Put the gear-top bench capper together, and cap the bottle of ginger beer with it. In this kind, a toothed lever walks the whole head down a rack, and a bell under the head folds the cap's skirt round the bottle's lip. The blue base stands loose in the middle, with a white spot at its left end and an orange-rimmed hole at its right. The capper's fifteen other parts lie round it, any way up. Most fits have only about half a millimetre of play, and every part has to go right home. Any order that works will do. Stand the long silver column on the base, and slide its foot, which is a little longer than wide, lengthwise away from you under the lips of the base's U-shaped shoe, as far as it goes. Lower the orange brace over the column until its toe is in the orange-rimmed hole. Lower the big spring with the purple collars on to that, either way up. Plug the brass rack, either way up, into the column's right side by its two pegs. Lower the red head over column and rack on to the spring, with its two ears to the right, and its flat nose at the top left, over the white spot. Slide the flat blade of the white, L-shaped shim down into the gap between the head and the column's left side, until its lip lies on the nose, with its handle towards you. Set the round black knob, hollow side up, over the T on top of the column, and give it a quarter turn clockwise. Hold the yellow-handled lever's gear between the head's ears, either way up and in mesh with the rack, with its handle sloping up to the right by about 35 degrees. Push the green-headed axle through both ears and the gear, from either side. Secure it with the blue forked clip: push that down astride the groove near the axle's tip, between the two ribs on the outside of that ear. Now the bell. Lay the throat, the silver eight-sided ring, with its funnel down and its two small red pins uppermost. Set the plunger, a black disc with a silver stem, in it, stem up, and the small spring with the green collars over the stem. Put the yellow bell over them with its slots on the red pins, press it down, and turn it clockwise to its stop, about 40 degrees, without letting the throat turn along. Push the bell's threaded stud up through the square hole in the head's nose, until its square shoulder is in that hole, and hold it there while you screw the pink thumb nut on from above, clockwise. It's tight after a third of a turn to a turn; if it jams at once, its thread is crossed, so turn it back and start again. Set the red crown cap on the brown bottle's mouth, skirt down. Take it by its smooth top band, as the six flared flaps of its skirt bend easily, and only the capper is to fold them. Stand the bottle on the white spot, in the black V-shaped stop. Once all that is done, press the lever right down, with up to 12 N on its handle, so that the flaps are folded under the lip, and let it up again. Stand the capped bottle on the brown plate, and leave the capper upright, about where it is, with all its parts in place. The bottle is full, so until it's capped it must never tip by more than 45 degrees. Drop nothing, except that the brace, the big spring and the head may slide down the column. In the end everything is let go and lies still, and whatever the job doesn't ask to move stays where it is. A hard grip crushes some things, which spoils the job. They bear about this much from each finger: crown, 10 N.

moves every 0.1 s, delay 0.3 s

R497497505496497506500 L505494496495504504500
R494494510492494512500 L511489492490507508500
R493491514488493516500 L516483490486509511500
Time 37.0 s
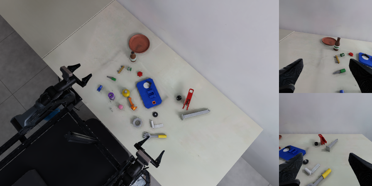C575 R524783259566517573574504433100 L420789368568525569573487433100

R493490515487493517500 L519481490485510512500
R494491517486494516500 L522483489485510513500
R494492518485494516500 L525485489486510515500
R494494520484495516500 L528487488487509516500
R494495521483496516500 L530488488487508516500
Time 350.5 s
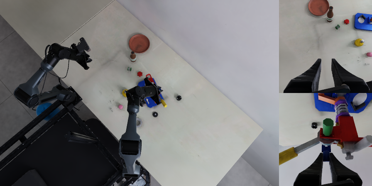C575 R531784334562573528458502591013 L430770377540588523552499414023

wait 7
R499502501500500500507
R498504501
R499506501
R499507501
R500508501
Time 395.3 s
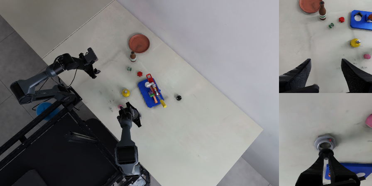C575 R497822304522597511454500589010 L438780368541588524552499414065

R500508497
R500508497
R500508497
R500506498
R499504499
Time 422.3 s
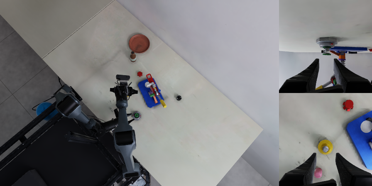C575 R478811341500596528600502491042 L489819300578549539454503589032

hold
hold
hold
R502508503500500500490
R503515505500501500490
R504519506501501500495
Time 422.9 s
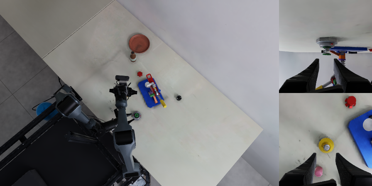C575 R478812340500597526600502491042 L489819300578549539454503589032

R505518507
R505514506
R505511505
R505510504
R504509504
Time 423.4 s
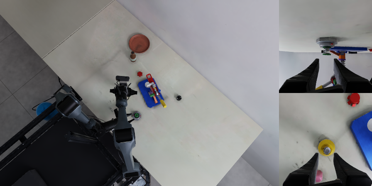C575 R478817341500597526600502491032 L489819300578549539454503589032

R504510504
R504510504
R505509504
R505506503
R504504502
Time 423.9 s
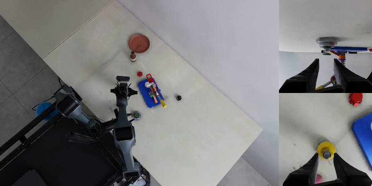C575 R478821342500597526600502491032 L489819300578549539454503589032

R504502502
R504502501
R504502501
R504502501
R503502501
R502501501
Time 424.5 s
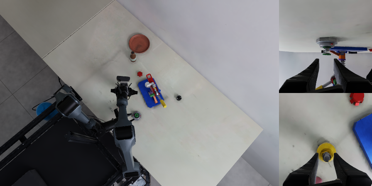C575 R478822343500597526600502491032 L489819300578549539454503589032

hold
hold
R501500500500500500468
R501500500500500500468
R501500500500500500484
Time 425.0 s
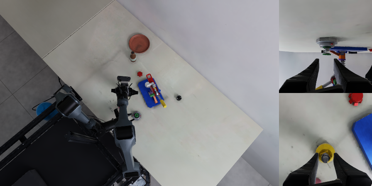C575 R479822343500596527600502490032 L489819300578549539454503589032

R500500500500500500484
R500500500500500500484
R500495499
R500491499
R500478499
R500465498
R499467500
R498474503
R498483504
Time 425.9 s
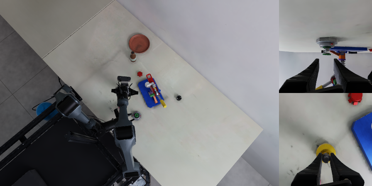C575 R479822342501597525599502490018 L489819300578549539454503589032

R498488503
R498490503
R498493502
R499496501
hold
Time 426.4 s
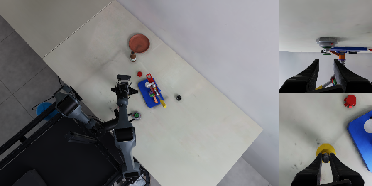C575 R479815342501597525599502490018 L489819300578549539454503589032

hold
hold
R502486492500493500490 L482488500496503501500
R506471485500486499490 L464475500491506501500
R510469477499480499490 L457474500485507502507
R512477472498477499490 L458480499480505503507
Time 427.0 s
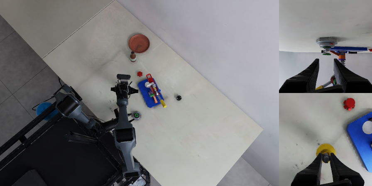C575 R479813343501596526600502491018 L489818301578549539454503589032

R512489470497476499490 L465489500477502505508
R512495469497476500490 L471495500476500506505
R511497470497476500490 L476500501475498506506
R511498470498476500490 L479502502475497506500
R511499470498475500490 L483503504475495506506
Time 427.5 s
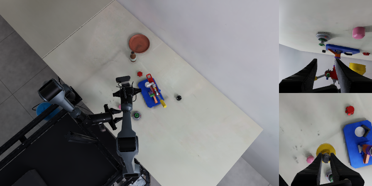C575 R483801335494596527598501520018 L473808302579558522460521589041

R510501470498475500490 L485503504476493507505
R510503470498476500490 L487503505476492507506
R510505470498476500490 L488503505476491507500
R510507470498476500490 L490503506476490506506
R510509470498476500490 L492503506476490506505
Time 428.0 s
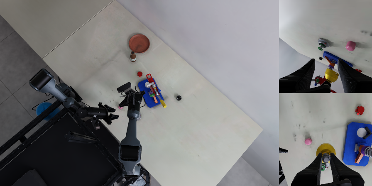C575 R488798324485596522585501553018 L465807304573568505453546575050

R509512470497476500490 L494503506476489505507
R509514470497476500490 L495502506477489505505
R508524470497476501490 L497502506477488505506
R508533470497477501490 L499501506478488505500
R504528479498485501490 L499501503484491504500
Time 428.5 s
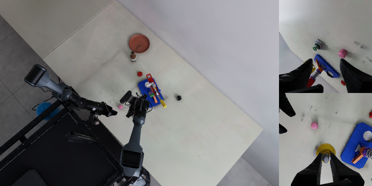C575 R493799313480596517562500578018 L462808308568573494439562550060

R502527490499492501490 L500500503483491503500
R500528498 L501501505482490504500
R499533500 L502501507479488504508
R498538498 L503501507478487504508
R498529497 L504501506477486504508
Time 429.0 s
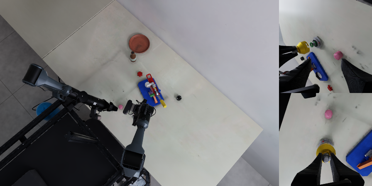C575 R496807305476597510541501591018 L462808312566574487430567525065

R498518497 L505502506477486505505
R498511497 L506503505476486505506
R497509496497501501490 L506505505476487506500
R497509496497501501490 L507505503477489505500
R497509495497501501490 L509505503476488505500
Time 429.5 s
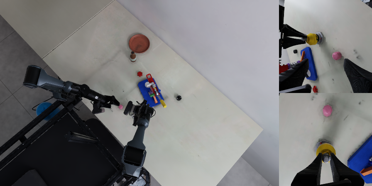C575 R496815306477597511541499591018 L463808317566572480426566492077

R497508496 L511504501476489505500
R498505497 L512503501475489505500
R499502499 L515502499475489505500
L519500498475490504500
L522500497474491504500
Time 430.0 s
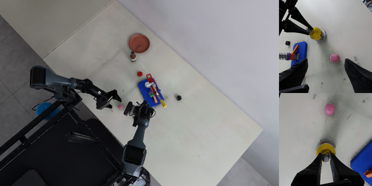C575 R496817304476597509541502591018 L466811320565570471425553461080

L523501496474492503500
L526503493474493503500
L529505492474494504500
L534509488475496504500
L535512486478498503500
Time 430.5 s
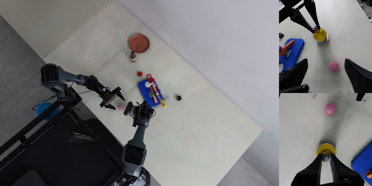C575 R496817304476597508541502591018 L471814319564564458428531438080

L530510487482499502500
L525509488487500501500
L521508487490502500500
L519507487493502500500
L517505489494502499500
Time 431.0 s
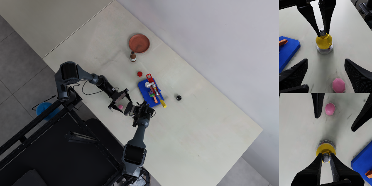C575 R496817304476597508542502591018 L482820316562556445430508429080

L515504491494501499500
L513502492494501499500
L511501492495501499500
L511501492495501499500
L511501492495501499500
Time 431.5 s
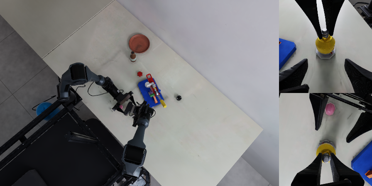C575 R496817304476597508542502591018 L488825313560554441428503430080

L511501492495501499500
L508499494495501499500
L506497495496501499500
L505496496496500499500
L505496496497500499500
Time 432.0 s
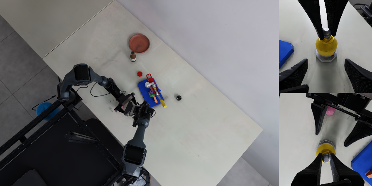C575 R496817304476597508542502591018 L490827312559553439427501431080

L504496496497501499500
L504497496497501499500
L503497496
L501499497
hold
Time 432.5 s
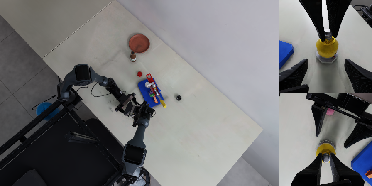C575 R496817304476597508542502591018 L491827311559552438428500431080

hold
hold
hold
hold
R500500501
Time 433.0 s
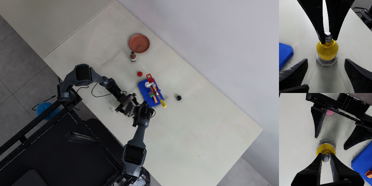C575 R496817304476597508542503591018 L492826311559550437427499431080

R500503501
R500505501
R500507501
R499508500
R499508500
R500508500
R500505500
R500504500
R500503500
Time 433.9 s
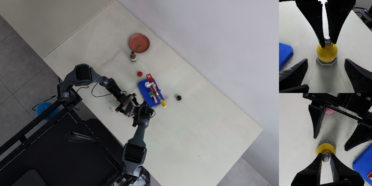C575 R496820304476597509543503590018 L492826311559550437427499432080

R500503500
R500503500
R500503500
R500502500
R500502500
R500502500
hold
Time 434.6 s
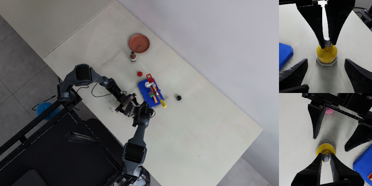C575 R496820305476597509542502591018 L492826311559550437427499432080

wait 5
L505503495500500500494
L508506490500501500494
L510508488500501500495
L509507492
L509506495
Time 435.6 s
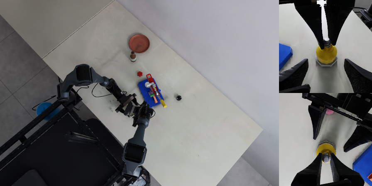C575 R496820305476597509542502591018 L492827309558550436426499432076

L508505497
L508505498
L507505498
L508506498
L508506498
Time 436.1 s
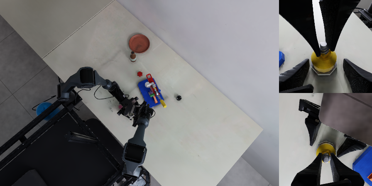C575 R496820305476597509542502591018 L495829305557550434425499434073

L506505500
L504503502501498500494
L503502503501498500494
L502502504501498500488
L502501504501499500488
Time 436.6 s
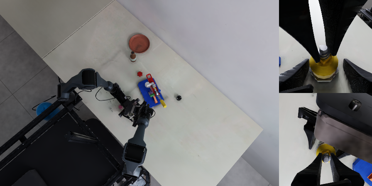C575 R496820305476597509542502591018 L497831303557550434425498434072

L502501503501499500488
L500501501501500500488
L499501501501500500488
L499501501501500500494
L499501500501500500494
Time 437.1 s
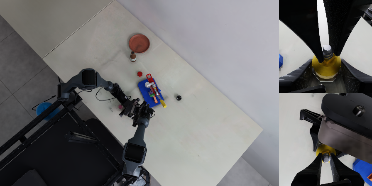C575 R496820305475597509542502591018 L498831304558550435426499433056

L499501500501500500494
L499501500501500500504
hold
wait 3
R501501499500500500507
hold
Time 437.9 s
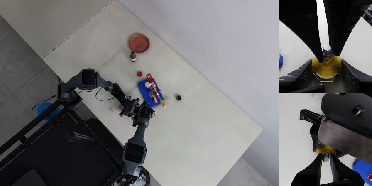C575 R496820305475597509542502591018 L498831304558550436426499433056

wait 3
R500501500500507500500
R500501500500513500500
R501501500500519500500
R501500500500522500500
R501500500500523501500
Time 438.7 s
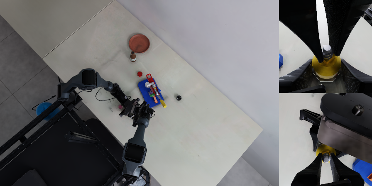C575 R496820305476597509544502590018 L498831304558550436426499432056

R501500500500523501500
R501500500500523500500
R501501500500523500500
R501500500500523500500
R501500500500523500500
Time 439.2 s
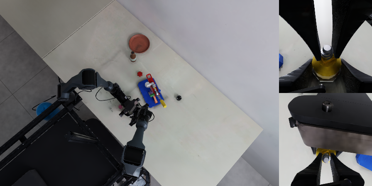C575 R496820305479596516566502575018 L498831304558550436426499432056

R501500500500523500500
R501500500500522500500
R501500500500522500500
R502500500500522500500
R501500500500516500500
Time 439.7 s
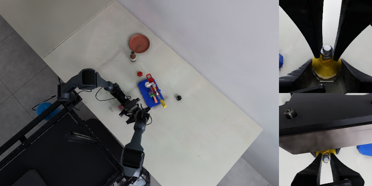C575 R496820305484597521585502553018 L498831304558550436426499432056

R501500500500509500500
R502500500501505500500
R502500500501504500500
R502500500501503500500
hold
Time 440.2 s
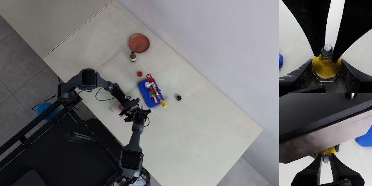C575 R496820305489597523593502536018 L498831304558550436426499432056

hold
R501500500500503500490 L500500501500500500514
L500500500500500500513
L500499500498499501507
L501498499497499501500
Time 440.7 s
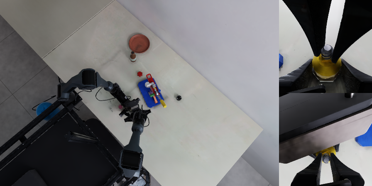C575 R496820305489597524594502535018 L497831304558550436426500433058

L501498499497499501500
L501498499497499501500
L494492507497499501500
L488487514
L484483518
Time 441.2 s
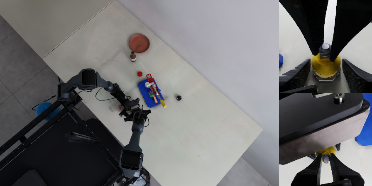C575 R496820305489596524595502533018 L497832304558551437425501433067

L486480519
L489482515
L495486509
L499490505
R501495499 L501492502
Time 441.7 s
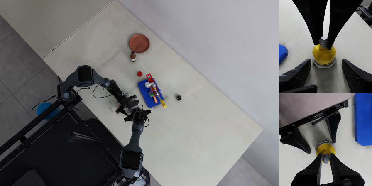C575 R496820305489596524595502532018 L492828309557552436426499433067

R501491498 L502493502
R500488498 L502493502
R500489498 L502493501
R500486499 L502494501
R500483499 L501496501
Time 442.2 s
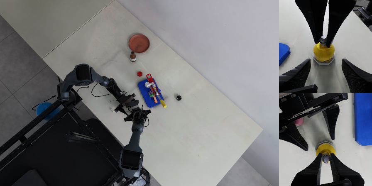C575 R496820305489596524595502532018 L490827310556552436425499433067

R501480499
R501478501
R502478504
R503480507504499499490
R503482507504499499490
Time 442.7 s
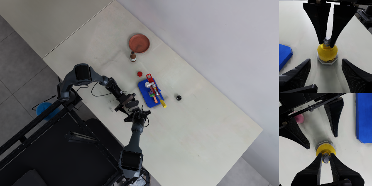C575 R496820303489597521595504532018 L491825310558550435426499433067

R503483507504499499490
R503483507504499499490
R503483507504500499490
R502486505503500499490
R502492502
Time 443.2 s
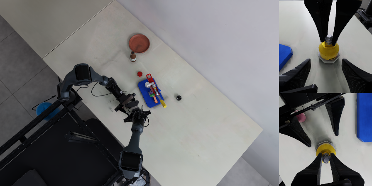C575 R495818303488597520595504532018 L491825310558550435426499433067

R501497500
hold
hold
hold
R499497486500495500490 L504490498497500497500
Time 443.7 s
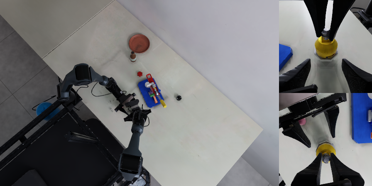C575 R496815305489597523594503533018 L491825310558550435426499433067

R498495471500490500490 L508480496494501494500
R497498467499489500490 L508479496493501494500
R497499472498485501490 L512473495492501492500
R497498481498482501490 L515468495491501490500
R498498488499485501490 L513473497493501492500
R498497494499483501490 L510483500496500495500
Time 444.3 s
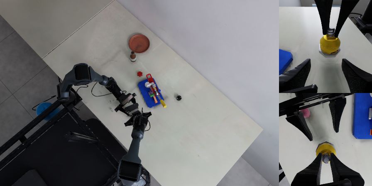C575 R497812298489597523591501541018 L491821309559544432425498434067

R499495498499481501490 L508492502499499497500
R500493504499477501490 L506495502
R501493509498476501490 L506496502
R500495510498478502490 L506496502
R500497510498481502490 L505497502
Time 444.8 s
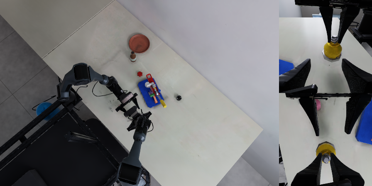C575 R498809295484597520578500562018 L494815308560535428424498435067

R499498508498484502490 L504498501
R498500505498489502490 L502499501
R497501504498490502490
R498501505498490502490
R498500506498489502490
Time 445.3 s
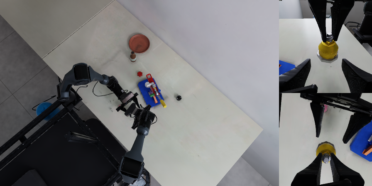C575 R500806299480597514558500581018 L495814308561535429424499435067

R499500506498489502490
R498501504498491502490
R498503501498494502490
R497504499498497502490
R497504498498498502490
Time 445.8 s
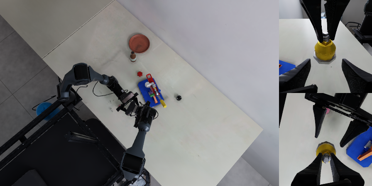C575 R500804302478597511547500588018 L495814308561534429424499435067

R497504499
R497504499
R497503499
R498502500
hold
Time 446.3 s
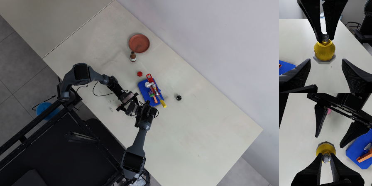C575 R500805302478597509544501590018 L495814308561534429424499435067

hold
hold
hold
hold
L506503493
